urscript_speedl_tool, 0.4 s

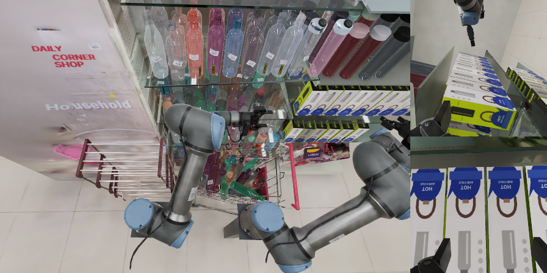R 990 925 599, 1 45 89, -100 0 1, 87. L 349 921 583, 99 9 5, -7 96 -28, 87. Camera 1081, 1 89 46, 100 -1 0

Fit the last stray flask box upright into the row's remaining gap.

halt
